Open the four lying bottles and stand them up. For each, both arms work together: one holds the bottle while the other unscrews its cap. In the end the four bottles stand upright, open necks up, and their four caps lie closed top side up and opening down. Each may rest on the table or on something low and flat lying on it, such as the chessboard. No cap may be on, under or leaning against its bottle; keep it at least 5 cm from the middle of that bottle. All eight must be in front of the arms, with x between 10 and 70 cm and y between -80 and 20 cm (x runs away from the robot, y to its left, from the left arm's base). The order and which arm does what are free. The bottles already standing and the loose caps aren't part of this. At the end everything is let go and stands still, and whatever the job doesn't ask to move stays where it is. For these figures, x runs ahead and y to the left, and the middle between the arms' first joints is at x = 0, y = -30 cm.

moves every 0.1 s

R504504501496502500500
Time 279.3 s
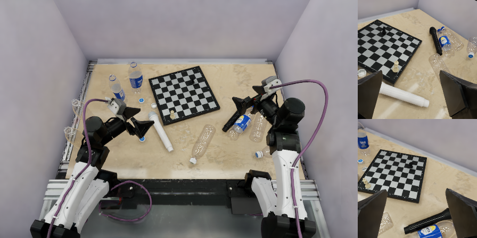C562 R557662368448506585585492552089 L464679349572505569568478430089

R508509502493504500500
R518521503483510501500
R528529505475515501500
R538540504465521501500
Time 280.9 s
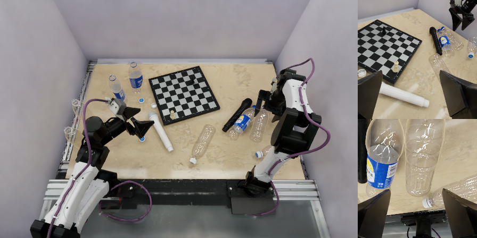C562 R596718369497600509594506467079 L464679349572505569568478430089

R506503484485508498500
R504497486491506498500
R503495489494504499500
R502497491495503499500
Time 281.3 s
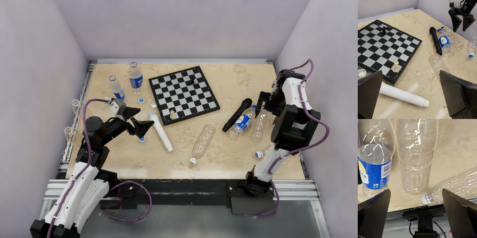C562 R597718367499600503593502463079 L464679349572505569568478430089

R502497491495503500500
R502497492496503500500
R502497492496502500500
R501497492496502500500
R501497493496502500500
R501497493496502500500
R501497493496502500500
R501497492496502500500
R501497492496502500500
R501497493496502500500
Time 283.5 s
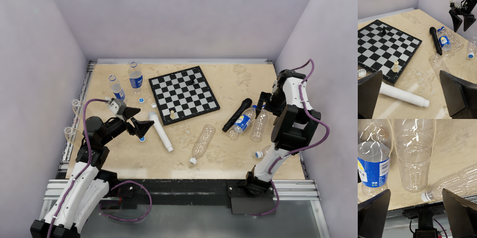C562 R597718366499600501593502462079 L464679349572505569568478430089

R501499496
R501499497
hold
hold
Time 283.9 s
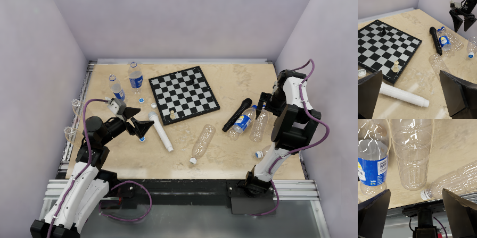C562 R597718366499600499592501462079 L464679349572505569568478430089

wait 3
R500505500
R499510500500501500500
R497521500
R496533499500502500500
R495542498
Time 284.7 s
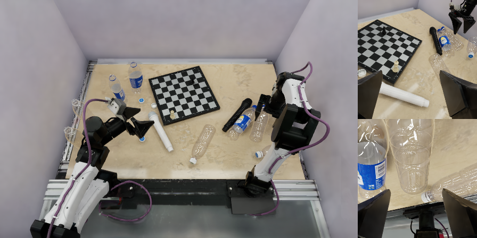C562 R597722364498600498592501460079 L464679349572505569568478430089

R495545500501502499500
R499539503
R501533504503501499500
R504525504503500499500 L502500503502501503500
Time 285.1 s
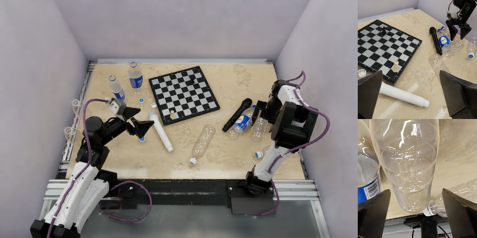C562 R597732363498600497591500458079 L464679349572505569568478430089

R504522502 L505500506505503506500
R504521500 L510500513511506513500
R504522498 L516496519518510519500
R502521498 L522488526527514524500
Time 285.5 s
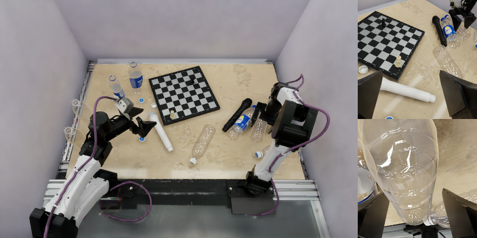C562 R598737364499600498590500457079 L467685353575515565566486427089

R500520498 L525479532535517527500
R500515499501498500460 L527475534540519528500
R500511499501498500460 L527476534541520528500
R499509498501498500460 L527475532542520527500
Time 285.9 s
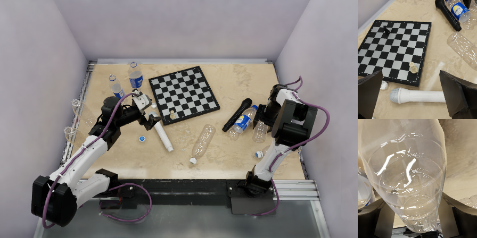C562 R598739364499600498590500457057 L474687363580523555551521417089

R499508498501498500460 L527476532541520525500
R499503498501498500460 L527480530539520524489
R499497498500498500460 L526483529537519523489
R498483499502496499490 L525485526535519522492
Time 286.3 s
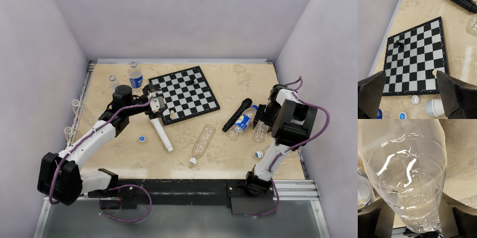C562 R598740364499600499590500457056 L480686372583527549530552420079

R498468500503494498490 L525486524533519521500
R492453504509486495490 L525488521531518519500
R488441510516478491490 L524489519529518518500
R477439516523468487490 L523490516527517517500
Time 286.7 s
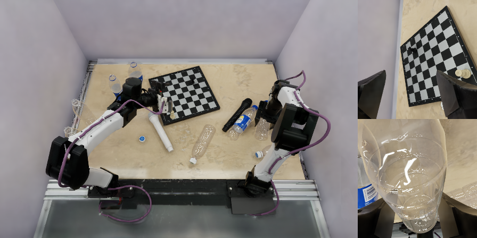C562 R597729365503600506594499465056 L486687381584534543503576435079

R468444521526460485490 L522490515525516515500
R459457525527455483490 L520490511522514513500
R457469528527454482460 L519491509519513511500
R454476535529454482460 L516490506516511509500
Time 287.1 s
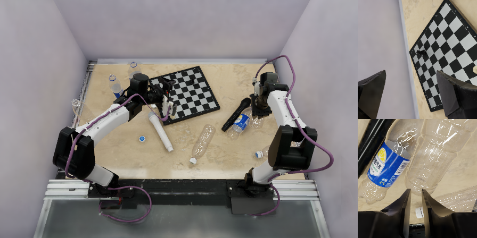C562 R584715370508594532599489505016 L491689385584538539485585450079

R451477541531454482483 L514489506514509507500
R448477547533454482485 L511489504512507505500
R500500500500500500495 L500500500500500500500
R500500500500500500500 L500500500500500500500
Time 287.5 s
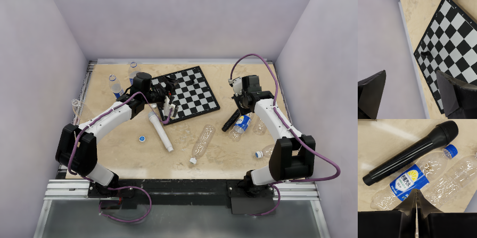C562 R573713376504587548592477533000 L493689386584540537478587456079

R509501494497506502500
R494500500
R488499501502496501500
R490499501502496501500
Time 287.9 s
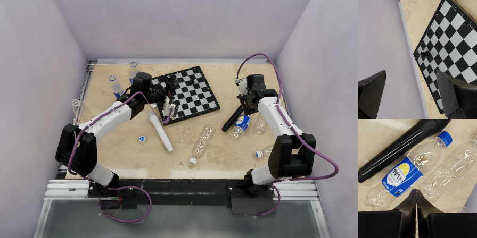C562 R576714375507589545593478529000 L493689386584540537478587456079

R491499501502497501500
R491499502503497501500
R492499503503497501500
R492499503503497501500
R495499502503498501500
R501499502501500501500
R504500501501501500500
R503499502
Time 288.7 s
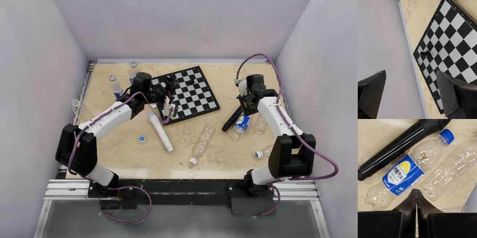C562 R576714374507590544593478529000 L493689386584540537478587456079

R500499503
R499498504
R499498505
R499498505
R499498505
R499498505
R499498505
R499498505
R499498505
R499498505
R499498505
R499498505
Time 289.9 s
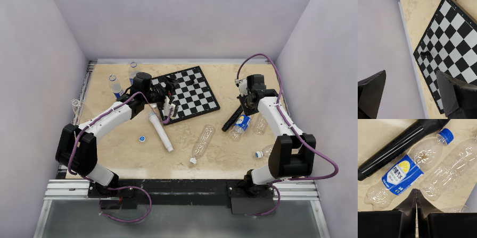C562 R577714374507589544593478529000 L493689386584540537478587456079

R499499504
R499499502
hold
hold
hold
L500500500
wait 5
R505501499498504502500
R510501500496507503500
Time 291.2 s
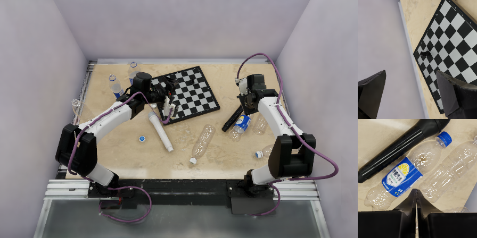C562 R577713375507589545594478528000 L493689386584540537478587456079

R523501500490517506500
R533501500485524509500
R543503498479534514540
R547506491475539517540
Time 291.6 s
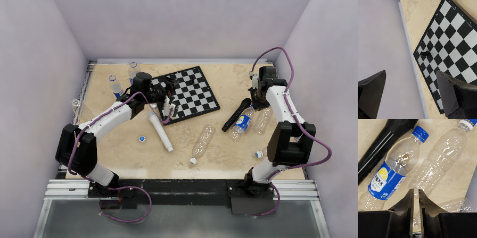C562 R590713379513593534599485504023 L493689386584540537478587456079

R542510485473541519540
R535514481473541520540
R520515478476533518540
R509513478479527516525
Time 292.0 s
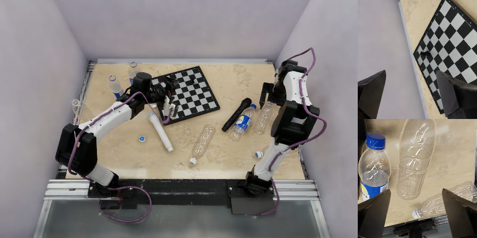C562 R606717380508599511594496468080 L493689386584540537478587456079

R497507480484517513500
R492502484489511510500
R489499488493506507500
R491498490495504506500
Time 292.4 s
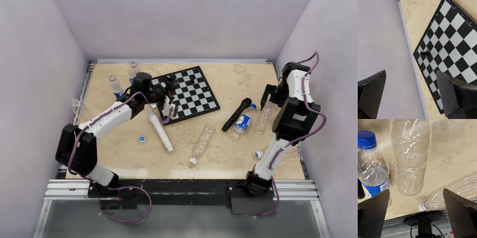C562 R606718377503600503591498458082 L493689386584540537478587456079

R493499491496502505500
R494499492496502504500
R494499492496501504500
R494499492496501504500
R494499492496501504500
R495499492496501504500
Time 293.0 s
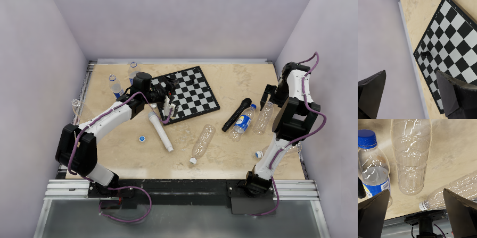C562 R605718377503600502590499457082 L493689386584540538478587456079

R495499492496501504500
R495499494496501503500
R496499495497501503500
R497499496497501503500
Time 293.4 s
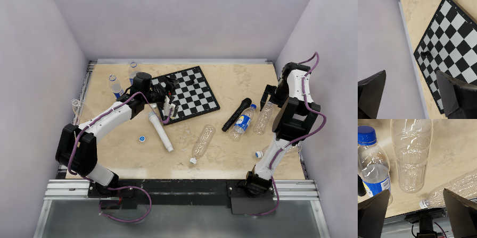C562 R605718376502600501590499457082 L493689386584540538479587456079

R497500496497501503500
R497500496497501503500
R497501496497501503500
R497502496497501503500
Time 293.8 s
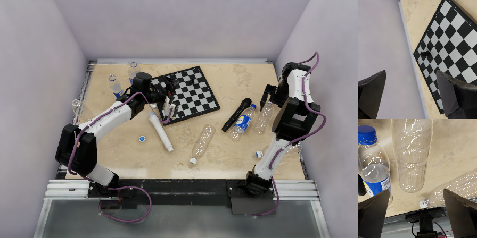C562 R605717376501600501590499457082 L493689386584540538479587456079

R497502496497501503500
R498501496498501502500
R498500496
R498500497
R498500497
R498500497
R498500496
R498500497
R499500497
R498505496
R498509496499502501500
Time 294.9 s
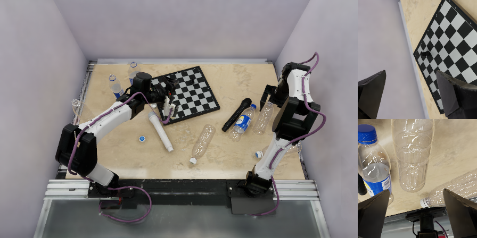C562 R604718376501600500590499457082 L493689386584540538479587456079

R496521496499504501500
R495531496499505501500
R495538497499505501500
R496539501501504500500
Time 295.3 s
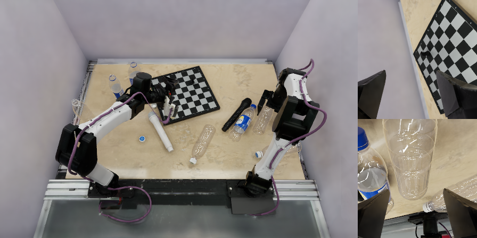C562 R603726374500600497588499453082 L493689386584540538479587456079

R498536503502503500500
R499534503
R501530503
R501527502
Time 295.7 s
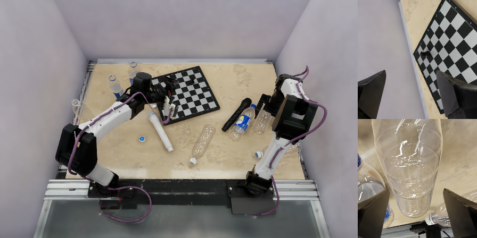C562 R603734374500600498587499451082 L493689386584540538479587456079

R501524501
R500523499
R500519498500500501460
R500516498500500501460
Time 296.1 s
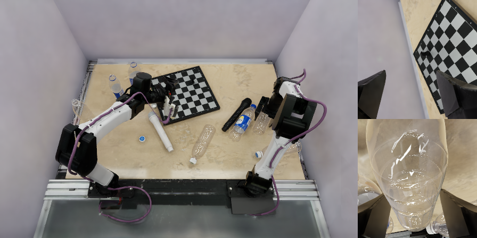C562 R603739375500600499587500451063 L493689386584540538479587456079

R500512498500500501460
R500510497499500500460
R499507496499500501460
R499505496499500501460
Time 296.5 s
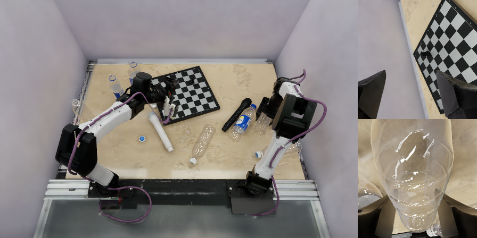C562 R603740375500600500587500451056 L493689386584540538479587456079

R499495496
R499485497
R496468498502494498490
R493453501505489496490
R484444505512477492490
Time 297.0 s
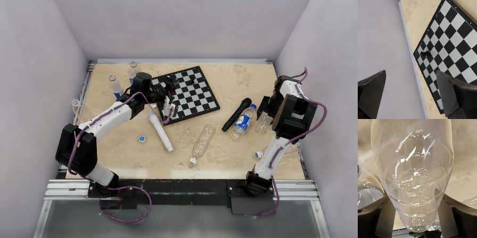C562 R603737374500600499588500452056 L493689386584540538479587456079

R477438510518468488490
R466442516523459484490
R460453516524454482490
R457466520524453480490
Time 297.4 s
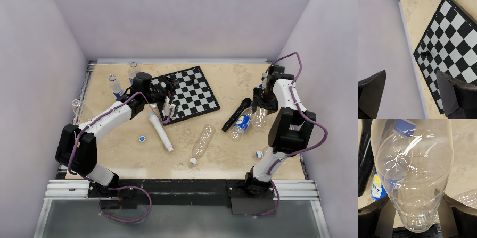C562 R591718378506597523599496489056 L493689386584540538479587456079

R456472526526453480490
R454475532529454479490
R451474536532455480490
R449474539535456480490 L501498500501501501500
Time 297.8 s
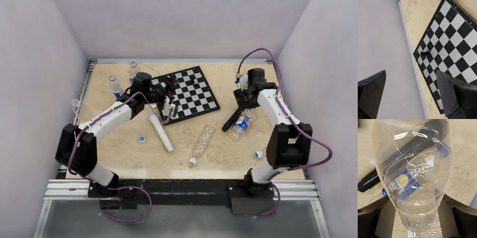C562 R574714382503589546593480532056 L493689386584540538479587456079

R445473543538456481490 L502496501503502501500
R442474544540456482490 L503494501504503502500
R440472545541457483490 L505493502506503503500
R437469545543457483490 L506491503507504503500
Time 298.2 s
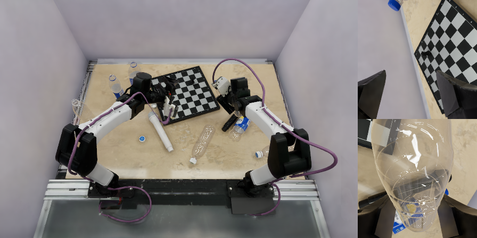C562 R557714390489573567567456559056 L493689386584540538477588458079

R433465545545457484490 L507490503507504503500
R433464540544459486490 L508491503506504502500
R434465536543461487490 L509490503505504502500
R446470529536469490490 L509491503504503502500
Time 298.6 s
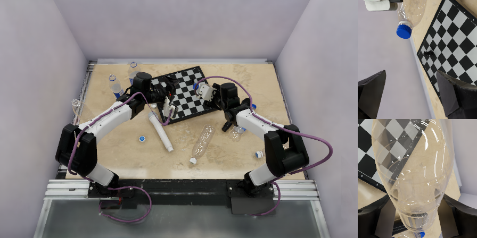C562 R540711399468553579535429561056 L493688387584539537475589462079

R456473521530475492490 L508492503504503501500
R471474514523484496490 L507495503503502501500
R480476508517489499490 L506497503
R486482504512493500490 L506497503
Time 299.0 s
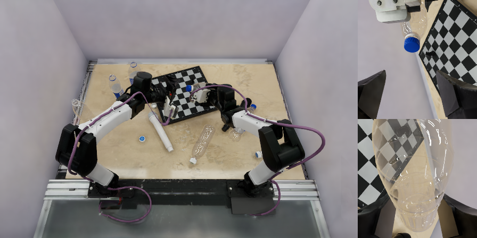C562 R533707403459542581523419553056 L494687387584539537475589463079

R489487502509495501490 L506497503
R491490501507496501490 L506497503
R491492500506496501490 L506497504
R491493499506497501490 L505497504
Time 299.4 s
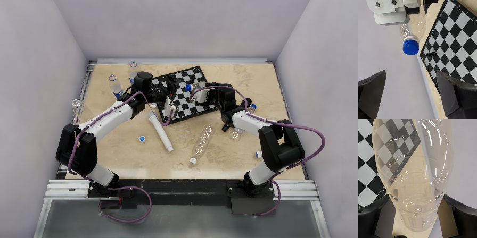C562 R533706403458540582523417552056 L495687387584539537474590464079

R492494499505497501490 L503498504
R492494499505497501490 L502499503
R492493499505497501490 L501500503
R492493499505497501490 L502499503
R492493499505497501490 L502500503
R492494499505497501490 L501499503
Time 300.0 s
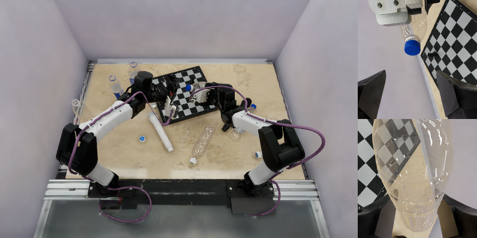C562 R533706403458540582523417552056 L495686387585539537474590465079

R492494499505497501490 L501500503
R492494500505497501490 L502500503
R493493500505497501490 L502500503
R493494500504498501490 L501500503
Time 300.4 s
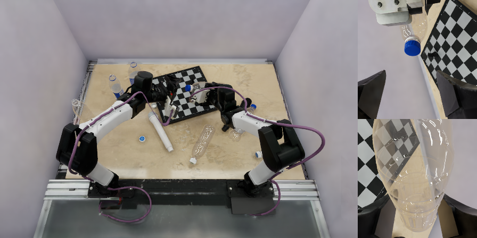C562 R532706403457538582522417551056 L495686387585539537474590465079

R494495500504498501490 L501500503
R494495500504498501490 L502500503
R494495500504498501490 L501500503
R494495500503498501490 L501500503
R495496500503498500490 L502500503
R495496500503498500490 L501500503
R495496500503498500490 L501500503
R494496499503498501490 L501500503
R497498500502499500490 L508500505500501500500
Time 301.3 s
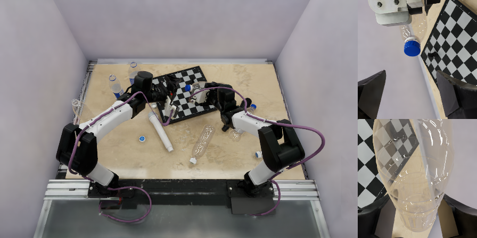C562 R532705403457538582522416550056 L495686387585539537474590465079

R500501500500500500490 L515500508500502500500
L525507511499504501500
L532513511498505501500
L531515510498505501500
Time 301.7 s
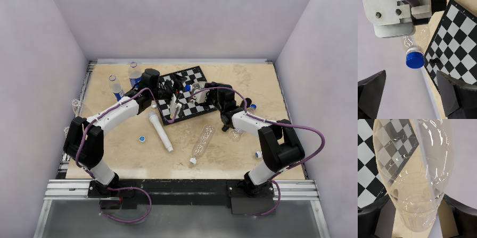C562 R532705403457538582522416550056 L502689390586540533472589464079

L527514508498504501500
L517505506
L510498505
L504495504501501499460
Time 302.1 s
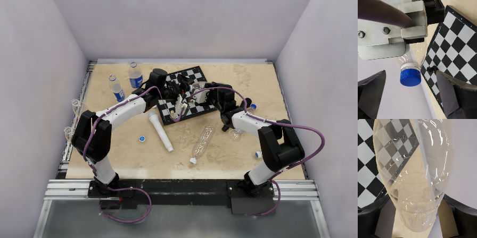C562 R532706403457538582522416550056 L507692391586542529470588464073

L502496504501500499460
L502498503501500500460
L502500502500500500460
L502499502501500500464
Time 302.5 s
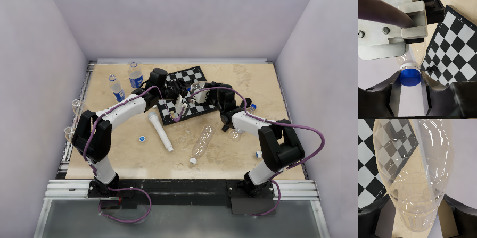C562 R532705404457538582522416550056 L507692391586542529470588463029

L503496503502500499472
L502496503502500499472
L502496503501500499472
L502496503
L503496503
L503496503
L503496503
L503495503481491492490
L502495504460481485490
L502494504441473479490
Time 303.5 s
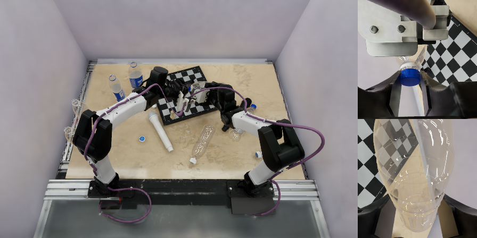C562 R532705404458538582522416550056 L508692392586542529479581445029

L501494503431468476490
R498500499 L499494503426466475490
R497501498 L499495501423465474490
R497501498 L499496500422465473490
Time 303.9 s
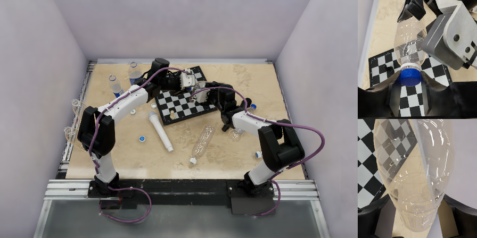C562 R533705404458537583523416549056 L509691392586543529517530406029

R496501498 L499496499422465472490
R496501498 L498496499422465472490
R496500498 L498496499421465472490
R496499499 L496494498442474479490
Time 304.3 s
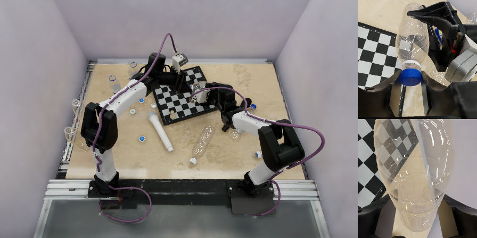C562 R533706404459538583522416550056 L508692392586542529547457423029

R496499499 L494491497463484486490
R496497500 L489487495482492492490
R497497500 L484485494491497495490
R498497500 L481484493495499496490
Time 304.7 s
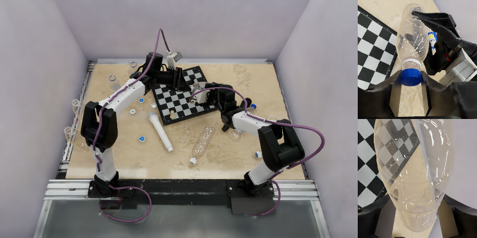C562 R532706403457538582522417551056 L506691392586542529550438440029

R498497500 L480483492498500497490
R498497500 L483484493
R499497501 L488488491
R500497501 L492493490
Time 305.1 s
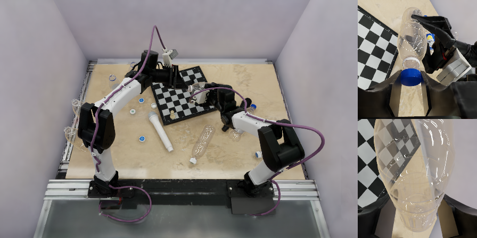C562 R532706403456538581522417551056 L503688392586541530550438440029

R501497501 L493496491
R501497501 L493496491
R501497501 L493496491
R501497501 L494496492
R502497501 L493496492
R502497502 L493496492
R502497502 L493496492
R502497502 L493496492
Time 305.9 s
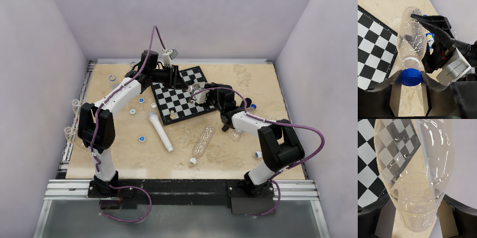C562 R531706403456538581522417551056 L503688392586541529550437440029

R502497502 L493496492
R502497502 L494496493
R502497502 L496497495
R502497501 L498500497
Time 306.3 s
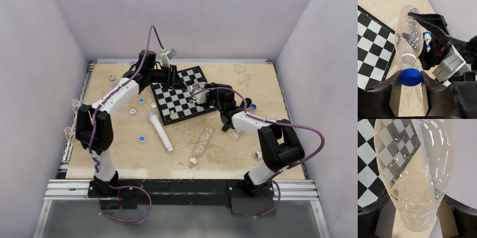C562 R531706403456538581522417551056 L502686390587540529549437440029

R501497501 L499503498
R501497501 L499504498
R501497501 L499503499
R501497501 L499502499
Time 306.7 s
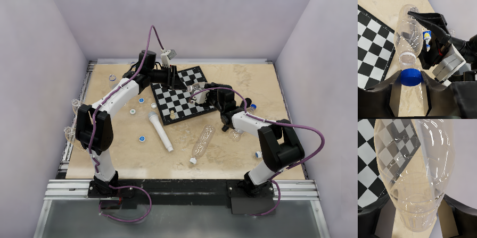C562 R531706403456538581522417551056 L502686390587540528549436440029

R501497501 L499502499
R501497501 L500502499
R501497501 L500502499
R500498501
R501497501
R501498501
R502498508500501504490 L494503495499499503490
R504498515499502508490 L490503491499499505490
R509498535498505519490 L479509477499500513490
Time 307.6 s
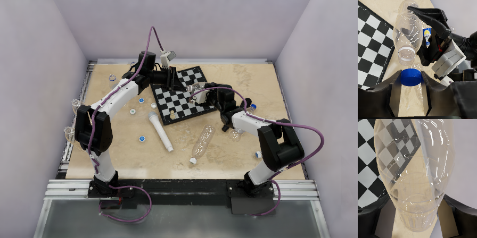C562 R532707404456538581524418552056 L500687388586542527550436441029

R512497553496508529490 L470515467500500520490
R517497572496510541490 L461530452498501528490
R517495581496511548490 L457542440497503534490
R514494584497510554490 L456555433495505539490
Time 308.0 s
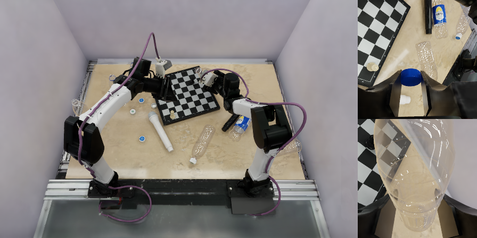C562 R539710426458530586555434550056 L490691374576560526562447442029

R511495584498510556490 L459563429493508541490
R509499577498508557490 L460566428492510542490
R508504570498508556490 L458567430492511543490
R506512552498505548490 L457566434492511543490
